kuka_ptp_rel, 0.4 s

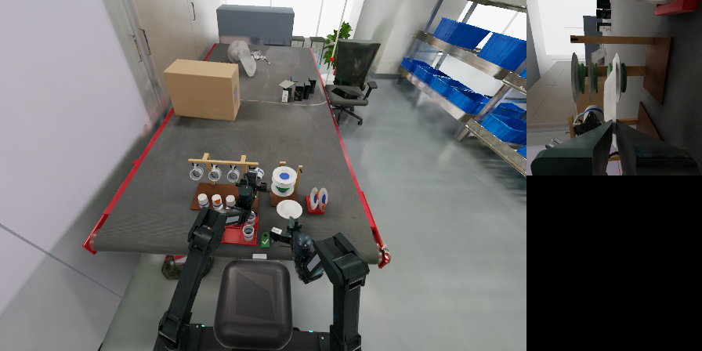R joints 23 114 32 77 16 -90, 433 -111 142, 98 15 -13, -13 -4 -99, 4. L joints -23 143 93 49 -8 0, 644 56 171, 98 -19 -3, 19 98 -4, 56. Camera -72 11 930, 69 1 -72, 6 -100 3

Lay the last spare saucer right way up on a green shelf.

R: PTP_REL {A1 -0.11, A2 1.35, A3 3.17, A4 -1.33, A5 0.44, A6 -0.09}
R: GRIP(0.0)
L: PTP_REL {A1 0.43, A2 1.89, A3 3.78, A4 -1.92, A5 0.40, A6 0.00}
L: GRIP(39.8)
